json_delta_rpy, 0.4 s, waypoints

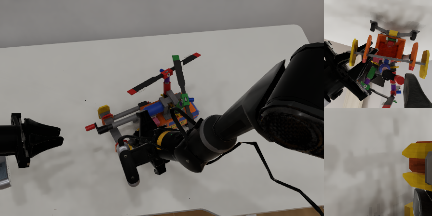R 311 54 89, 47 50 -73, 76 20 62, 12. L 317 229 136, 19 -85 -49, 91 34 -24, 23. Camera 19 24 718, 51 -6 -86, -11 -99 0

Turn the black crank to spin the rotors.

{"right": {"position": {"x": 6.3, "y": -7.7, "z": 19.3}, "rotation": {"roll": 6.1, "pitch": 2.2, "yaw": -0.9}, "grip": 0.06}, "left": {"position": {"x": 0.1, "y": 0.0, "z": 0.0}, "grip": 0.24}}
